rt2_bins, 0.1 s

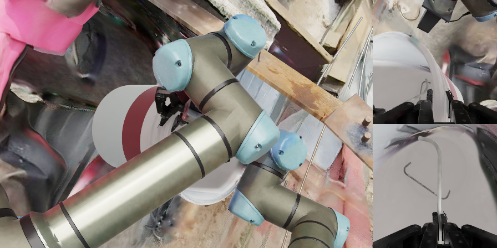R 538 128 234, 11 62 -78, 70 51 50, 6. L 466 193 380, -37 30 -88, -26 87 41, 21. Camera 189 -23 1242, 32 19 -93, 52 -85 0

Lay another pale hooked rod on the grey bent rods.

0 128 126 129 128 129 125 255 128 128 128 128 128 128 254
